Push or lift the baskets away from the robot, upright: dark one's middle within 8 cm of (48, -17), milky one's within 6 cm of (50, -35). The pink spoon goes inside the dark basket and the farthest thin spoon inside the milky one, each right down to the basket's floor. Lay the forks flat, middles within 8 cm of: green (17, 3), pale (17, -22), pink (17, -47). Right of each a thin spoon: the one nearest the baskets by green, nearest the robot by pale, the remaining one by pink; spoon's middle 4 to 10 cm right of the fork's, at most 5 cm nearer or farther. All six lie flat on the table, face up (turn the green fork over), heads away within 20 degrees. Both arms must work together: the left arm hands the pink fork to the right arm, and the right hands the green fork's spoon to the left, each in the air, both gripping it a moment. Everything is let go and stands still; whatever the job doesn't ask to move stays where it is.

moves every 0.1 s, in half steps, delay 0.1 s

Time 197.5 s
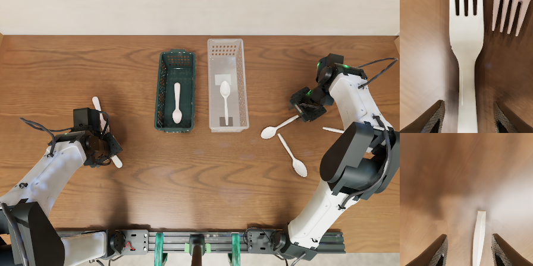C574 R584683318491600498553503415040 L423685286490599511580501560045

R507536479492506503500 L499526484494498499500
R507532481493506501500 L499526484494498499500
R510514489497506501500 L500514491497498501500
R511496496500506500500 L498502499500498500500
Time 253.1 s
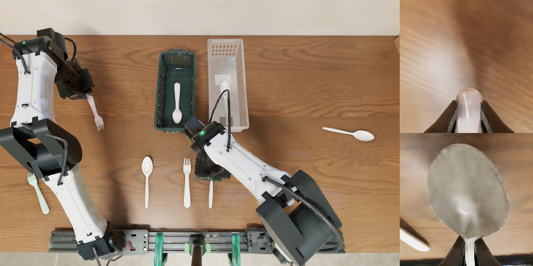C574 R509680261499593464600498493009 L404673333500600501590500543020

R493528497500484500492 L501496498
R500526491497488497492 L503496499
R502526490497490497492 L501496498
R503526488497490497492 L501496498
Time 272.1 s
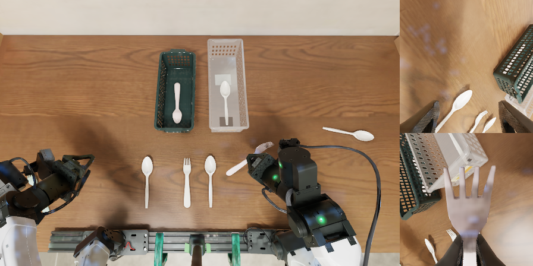C574 R535651275466577554570559460012 L421654272531576557547436561055

R506504492489474490490 L420512496491516524500
R509508491485474489490 L407518492486516526500
R505502494491478491490 L427516495488514521500
R506502496493476492490 L426516492487514523500
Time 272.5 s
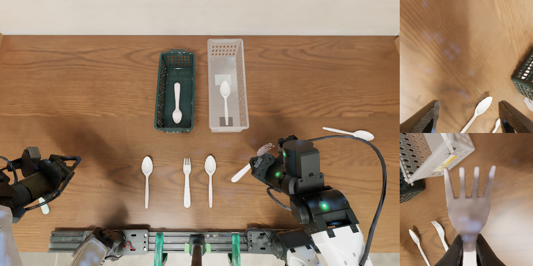C574 R538655273466584542577551461012 L410656271527583550558445561055

R510504493489476490490 L418518491485512524500
R513510491485474489490 L407522488482512525500
R508504497491478491490 L428520489484510519500
R508504497491478491490 L426520488484510519500
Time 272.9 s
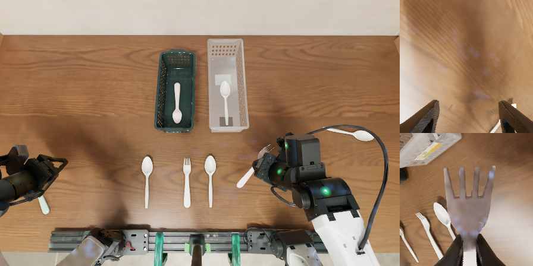C574 R540658271468590530583542463012 L398658269520588542567456560055

R511508494488478492490 L418522486482510520500
R517514492484476491490 L406526485481510522500
R511508496490480493490 L425522485484508517500
R510508498489478490490 L425522485483508518500
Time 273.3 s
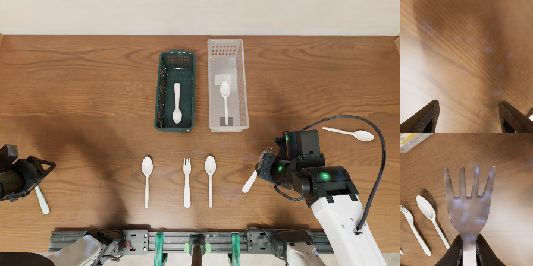C574 R543661269470594519588535467012 L387661267514593534575468558055

R513510495487478490490 L415522487482510520500
R520518496482476487490 L403526486480510524500
R517512497490482489490 L422522488484506519500
R519516498488480488490 L421522485484506521500
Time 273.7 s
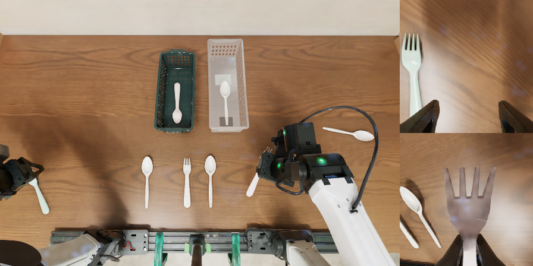C574 R545664267473596507592528472012 L376663265506597525581480556055

R523520493483476485490 L413520484481506522500
R523524493479476484490 L410522485481504522500
R526530492477472483490 L423522486484504519500
R528534491474470479490 L434518489488502516500
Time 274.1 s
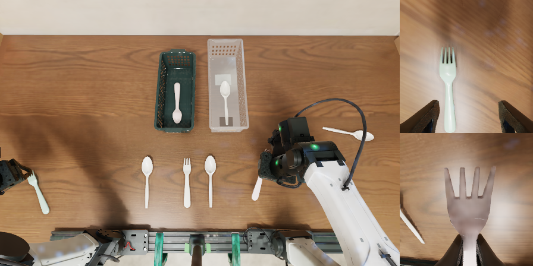C574 R547669265478597493596520479012 L365665263497598517585493552055

R529542489469466477490 L452514493492500512500
R527546490467464476490 L469512496495498506500
R520548494476470480490 L478510499497496503500
R513544495483476485490 L480510500
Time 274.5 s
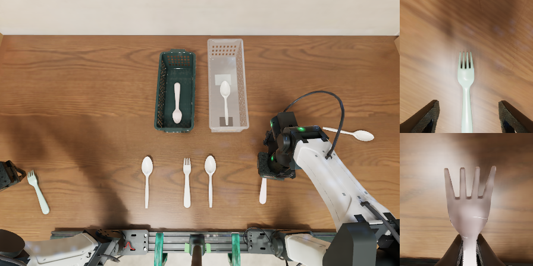C574 R551676263490596473599507489012 L360666262493599514587499550055

R510538498490482489490 L482510501
R507532499493484492490 L482510501
R504526495494488495490 L490510502
R502524492493490497490 L496508500500496500500
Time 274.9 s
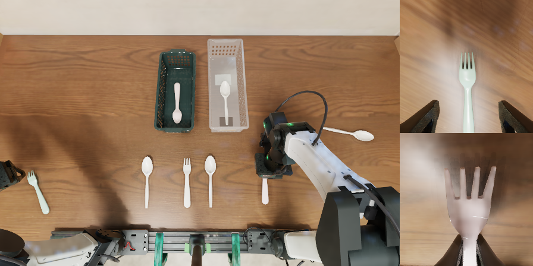C574 R553682263497594467600502495012 L360666262492599513587500550055

R499522488493492497490 L502508501
R498518486493492497490 L502508501
R499516484495494497490 L502508501
R499516484495494497490 L503508499
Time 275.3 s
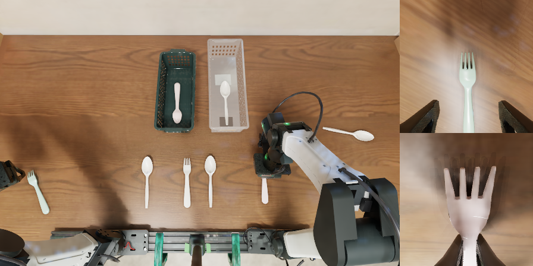C574 R553685263498594466600501497012 L360666262492599513587500550055

R499508482495494497490 L503508499
R500502480495494497490 L501508498
R499500482495494497490 L500506500
R499500484496494498490 L500506500
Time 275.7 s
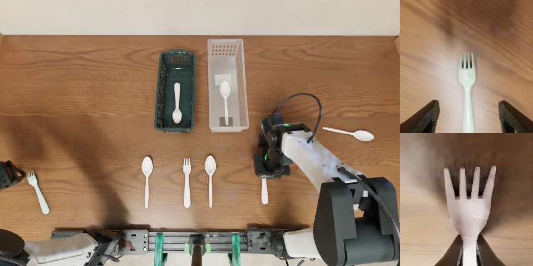C574 R553686263498594466600501497012 L360666262492599513587500550055

R499500484496494498490 L500506500
R499500484496494498490 L500506500
R499500484496494498490 L500506500
R498500486496494498490 L501506498
R499500488 L501504498
R500500491
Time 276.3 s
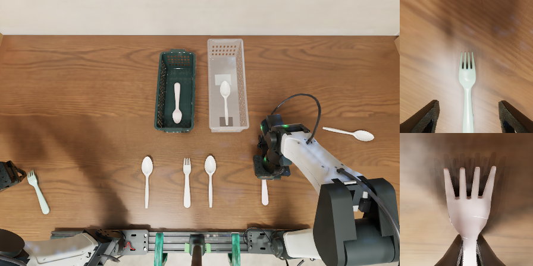C574 R553686262499594466600501498012 L360667262492599513586500550055

R500500491
R500500491
R500500491
R500500491
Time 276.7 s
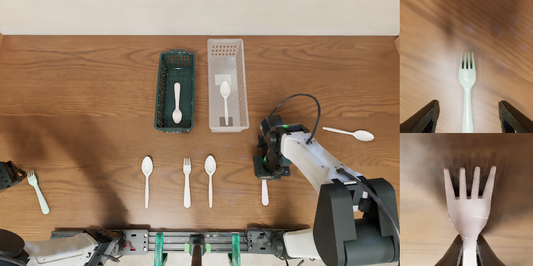C574 R553686262499594466600501498012 L360667262492599513586500551055

R500500491
R499500493
R499500493
R498500495
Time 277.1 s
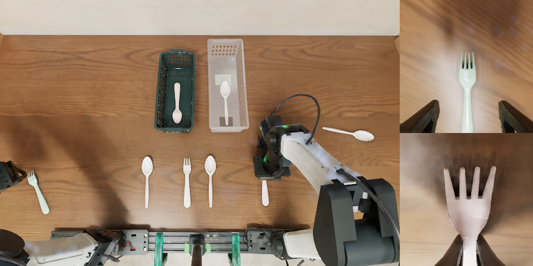C574 R553686262499594466600500499012 L360667262492599513586500552055

R500500496
R500500496
R499500497
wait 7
R498502499500500500528 L503520499499500497500
R498502499500500500528 L505540498
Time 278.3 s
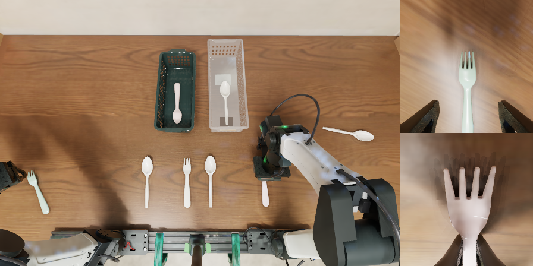C574 R554685261500594465600500499016 L360667262492599513586500552055

R500500500500500500520 L509568495497500492500
L514586493496500489500
R500500504 L514584493495500487500
R499482506 L519584493493500486500
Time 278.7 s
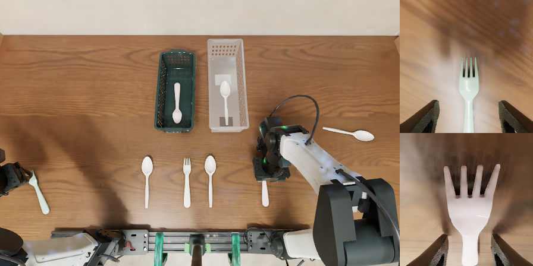C574 R553686261500593465600500500039 L360675262491599514586501552055

R499464511504502500500 L512580497496500489500
R500440524511504501500 L512572497497500492500
R500418542520508500500 L513562495495500491500
R500430544522510501500 L513544495497500492500
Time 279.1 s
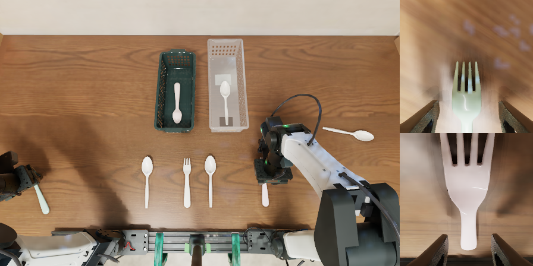C574 R554680258500592460600500500039 L361685262492599513586500551055

R516436542521524497500 L511534496497500492500
R531436538516538494500 L511538494495500491500
R553442547518550491500 L514538493495500491500
R567454555518556489500 L512538492495500491500
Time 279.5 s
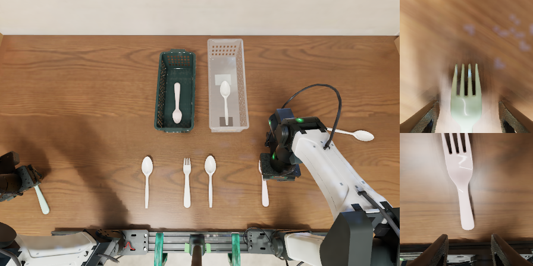C574 R556671262498594465600499490039 L360686262492599514586500551055

R576472555515556487500 L515538491496500489500
R583486554511556485500 L515538491494500489500
R584498552507554485500 L506524496496500494500
R585506550505554485500 L499510502499500497500
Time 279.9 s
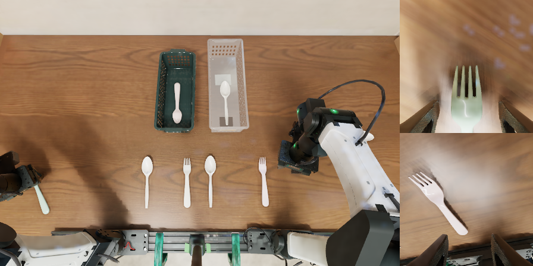C574 R567667268493595471593496464039 L360686262491599514586500551055

R586504553509554484500 L500510500
R589502556511556485500 L500512500
R590498557512556484500 L499512502
R590498557512558484500 L499512502
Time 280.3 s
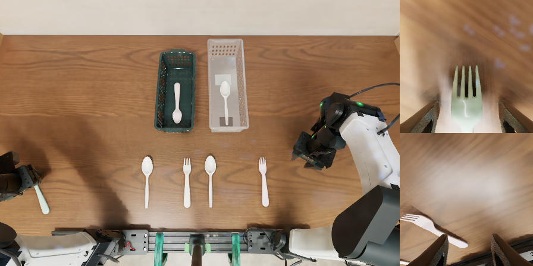C574 R578668274490596473580492441039 L360686262491599514586500551055

R591496555512558484500 L499512502
R591496555512558484500 L500512500
R594496554512558484500 L500512500
R593496552512558484500 L499512502
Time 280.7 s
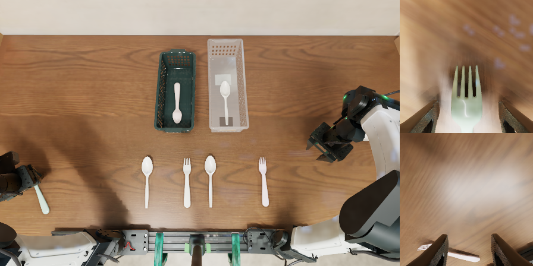C574 R590669281489597480562490422039 L360686262491599514586500551055

R594496550512560484500 L499512502
R594496550512560484500 L499512502
R595496548510560483500 L500512500
R595496548509560484500 L500512500
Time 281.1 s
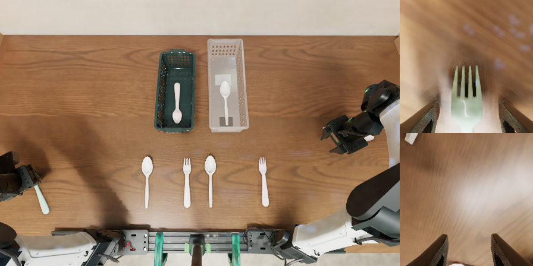C574 R602669288490599486539491408039 L360686262491599514586500551055

R594496544509562484500 L499510502
R596496540509562486500 L499512502
R591496536507560485500 L500512500
R582496531506556487500 L500510500
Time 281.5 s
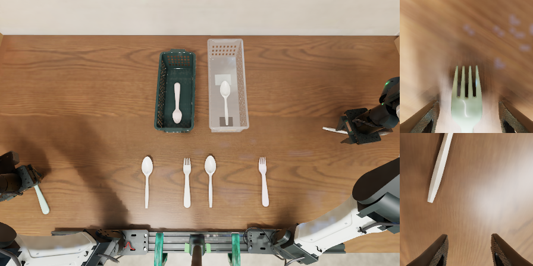C574 R615669295493599493512494401039 L360686262491599514586500551055

R567496522502546490500 L500512500
R560494519502540490500 L499512502
R557496515504536491500 L500512500
R553496514504532491500 L500512500
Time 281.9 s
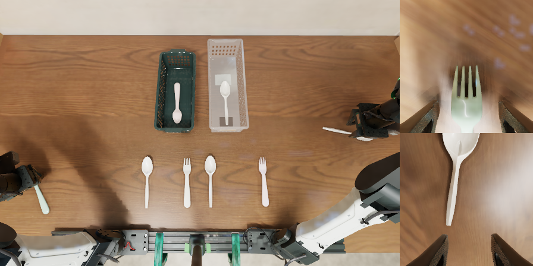C574 R622669299495600495493495400039 L360686262491599514586500551055

R547496508502528490500 L499510502
R543498507502524492500 L499510502
R541498506502522492500 L499512502
R540498505502520492500 L499510502
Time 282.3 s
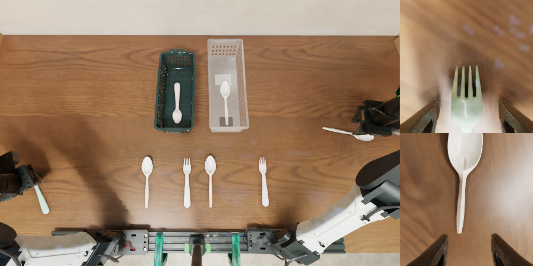C574 R626669302497600496484496401039 L360686262491599514586500551055

R530494503503516493500 L500512500
R521490503504512495500 L500512500
R517488501504510495500 L500510500
R519488502504510495500 L499510502
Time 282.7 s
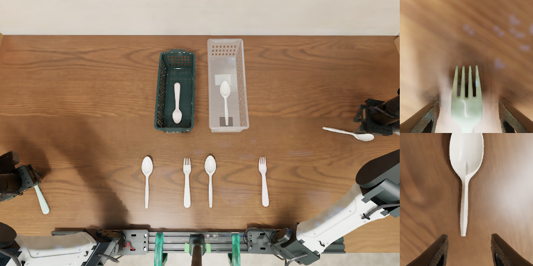C574 R627669302497600497481496402039 L360686262491599514586500551055

R519490502504508495500 L499512502
R519490502504508495500 L499512502
R519490502504508495500 L500510500
R519490502504508495500 L500510500
R519490502504508495500 L500512500
R519490502504508495500 L499512502
R517490501504508495500 L499512502
R514490502504506495500 L500510500
R510490502503504497500 L500512500
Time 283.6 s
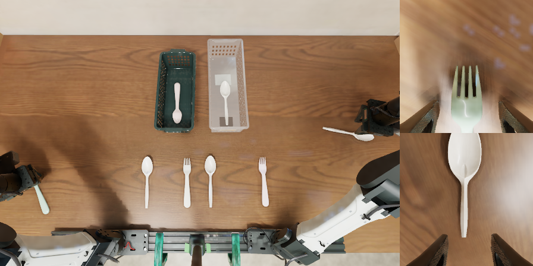C574 R628669302497600497478496402039 L360686262491599514586500551055

R507490503 L500510500
R507490503 L500512500
R507492503 L499512502
R507492503 L499510502
R507492503 L499510502
R507492503 L500512500
R507492503 L500512500
R507492503 L500510500
R507492503 L499512502
R507510503 L499512502497500497460
R508530502501502498500 L499510502497500497460
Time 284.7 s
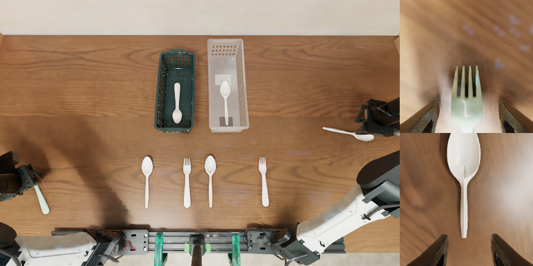C574 R628669302498600498477497403039 L360686262491599514586500551044

R503560495 L498510499499500497467
R498584486494504504500 L498510499499500497476
R495572482491504505500 L500510500497500497476
R495574482490504507500 L502510501497500497476
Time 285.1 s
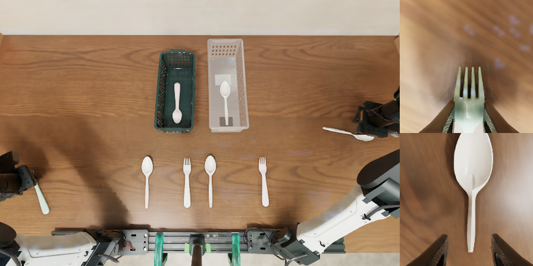C574 R630676303499600500477500403039 L360686262491599514586500551025

R493584486491502505500 L500510500
R492580483491502505500 L495482502500500500490
R490568480490502507500 L489452504
R492550483493500506500 L485426509503500503490
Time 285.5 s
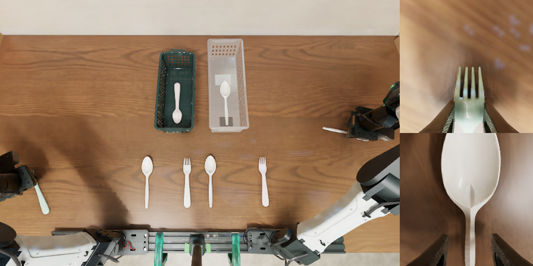C574 R629685302498600499475498403039 L361685262492599514586500551025

R494536489494500504500 L476428513507500510490
R493534486494500504500 L478424514508500512490
R493534486494500504500 L488430508506500507490
R493536486494500504500 L490432507504500506490
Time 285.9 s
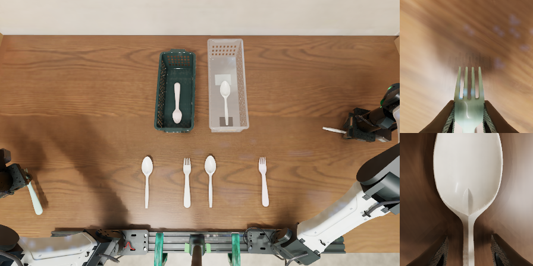C574 R630686302498600499475498403039 L360678262492599514586500551025

R493536486493500506500 L487436509506500507490
R491536485493500506500 L487446509506500507490
R494530489494500504500 L490466507504500506490
R493524490495500502500 L496480505503500503490
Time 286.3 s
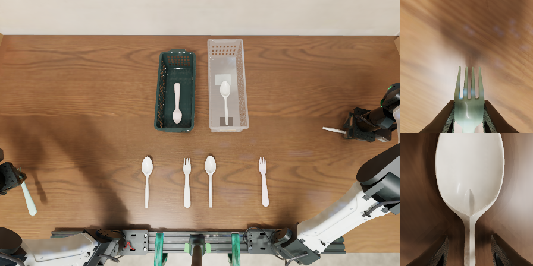C574 R630686302499600499475499403039 L359672263491599514586500552025

R497520492 L499486502502500501490
R498514495497500501500 L502492501
R499508497 L503496499499500497490
R501504498498498499500 L505500498
R501504498 L504500500
R501504498 L505500498
R501504498 L505500498
R501504498 L503500497
R501504498 L505500498
R501504498 L505500498
R501504498 L505500498
R501504498 L505500498
R501504498 L505500498
R501504498 L503500497
R501504498
R501504498
R501504498
R501504498500500500461
R501504498500500500461
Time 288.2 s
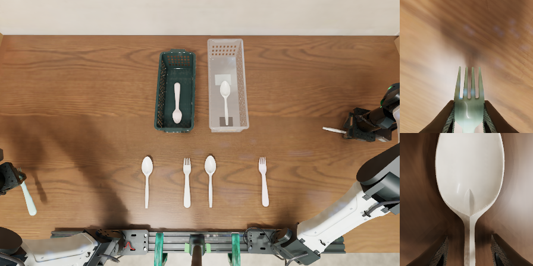C574 R630686302499600499475499403027 L360672263492599514586500552025

R498504499500500500485
R498504499500500500491
R498504499499500502491
R498504499499500502491
R501462503503500499491
R504422506503500497491
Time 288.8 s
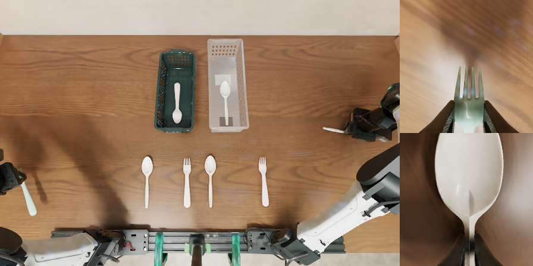C574 R630686302499600499475498403010 L360672262492599514586500552025

R507392510506500496491
R509378513510500493491
R506412511510500493491
R505446509510500493491
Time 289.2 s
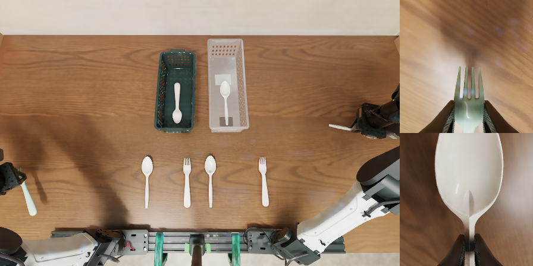C574 R630675302498600497475497403010 L360672262492599514586500552025

R499474502505500498491
R496486498
R496490498502500501491
R495490496
R495490497
R496490498
R496490498
R496490498
R496490498
R496490498
R496490498
R496490498
R496490498
R496490498
R496490498
R496490498
R488490492502494501491
R482490487503490499491
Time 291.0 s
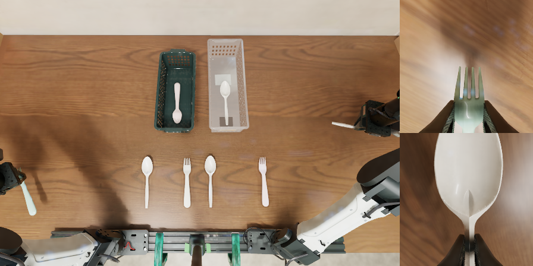C574 R630673303499600498475498403010 L360672263492599514586500551025

R470486484503478499491
R465480486506470496491
R454482476506460496491
R445486470505452498491
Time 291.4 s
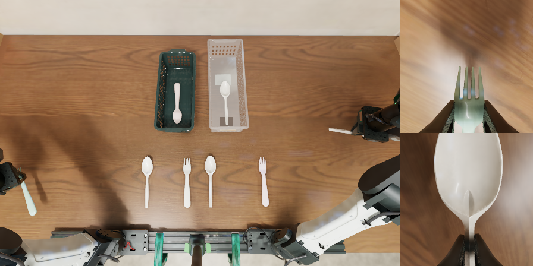C574 R626673298499600498483497401010 L360672263492599514586500551025

R437492469503444499491
R434496472503442499491
R435498470503440499491
R435496470503440499491
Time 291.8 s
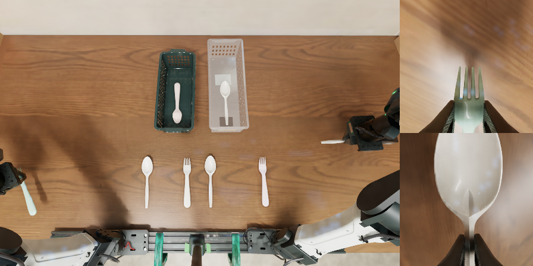C574 R617672290499600498508498400010 L360672263492599514586500551025

R437496469503440499491
R437498469503440499491
R437500469503440499491
R437500469503440499491
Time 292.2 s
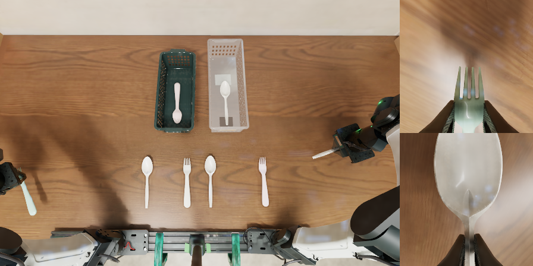C574 R607672283499600498535498406010 L360672263492599514586500552025

R437500469503440499491
R438500467503440499491
R440502468503442499491
R440502468504442502491
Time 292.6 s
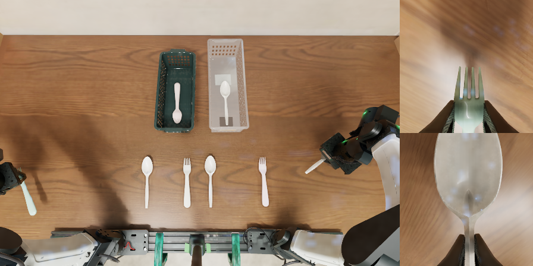C574 R598672276500600498559499420010 L360672263492599514586500552025

R440504468502442501491
R438504467502440501491
R435504468504440502491
R438504467504442502491
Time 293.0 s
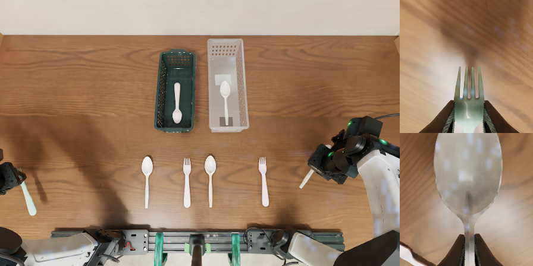C574 R588672268500600498579499439010 L360672263492599514586500552025

R438508467504442502491
R438512467502442501491
R438520467501442503491
R442526469501444503491
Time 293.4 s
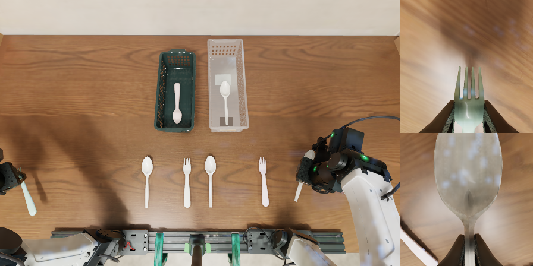C574 R579672261501600499593499464010 L360672263492599514586500552025

R449540472501444503491
R457548478501446503491
R470538484499460502491
R478536490497472503491
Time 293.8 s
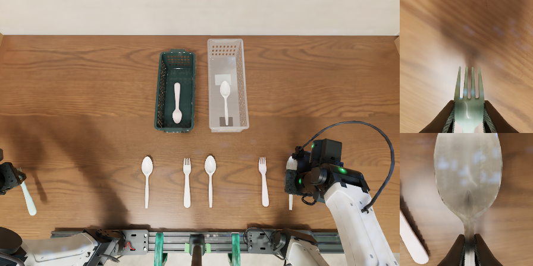C574 R572678256501600499599499489010 L360672263492599514586500552025

R486534498499482502491
R486536496497486503491
R487536490494490504491
R489532490493492506491
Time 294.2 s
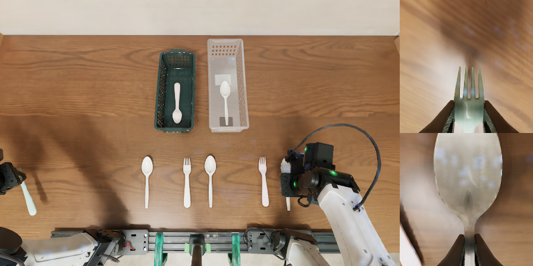C574 R571683256501600500600499497010 L360672263492599514586500552025

R490526493494494504491
R490522493494496504491
R491520496496496505491
R493510501498498504491
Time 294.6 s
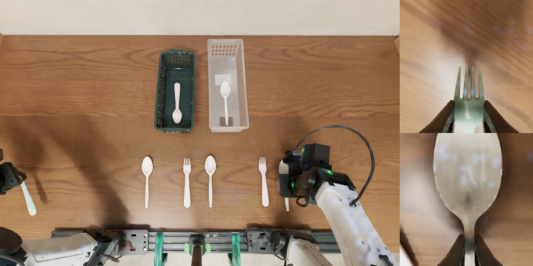C574 R571686255501600499600499499010 L360672263492599514586500552025

R496500509
R496500509
R496500509
R496500509
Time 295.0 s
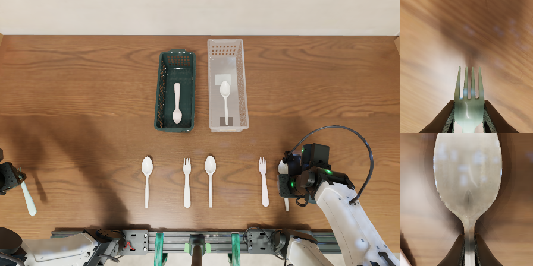C574 R571686255501600498600499499010 L360672263492599514586500552025

R496498509
R496498509
R495498511
R495498511
R495498511
R497498512
R497498512
R495498511
R495498511
R495498511
R497498512501498503540 L516496503503504497490
R497498512501498503540 L531492504508508493490
R496500509501498503529 L559486505514514489490
R495500506501498503505 L581478506518520484490
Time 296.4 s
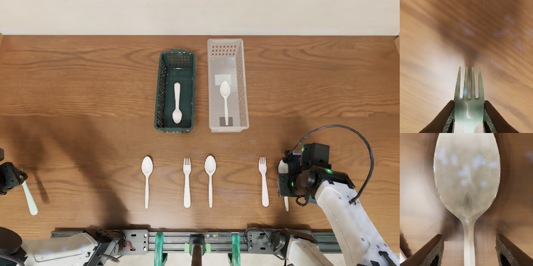C574 R571686256501600498600499499049 L362672263495599515586497551025

R496500505 L573478503517518488490
R496486509 L575476510521522488490
R497470512504498502500 L586478513523526484490
R498462519506498501500 L591478513525526485490
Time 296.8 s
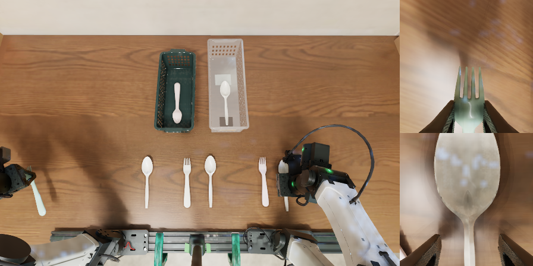C574 R571685256501600498600499499052 L371669263504597523588486545025

R497448521512496503500 L594476517527528484490
R493436519512496508500 L600474518530530483490
R492436518511494510500 L594476517527528484490
R484440521514486517500 L595474518529528485490
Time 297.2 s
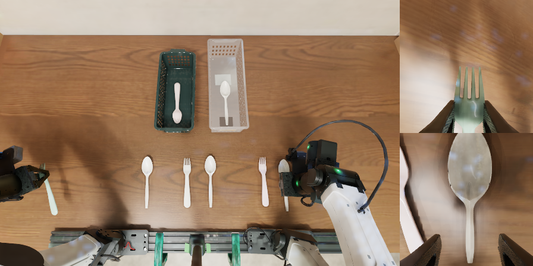C574 R571677257500600500600500500052 L384665265516593533591473532025

R476446520513480524500 L598474517530528483490
R472452518514478526500 L593478514528528482490
R460456524515474529500 L594476515530528483490
R450458523516472532500 L599476515531528481490
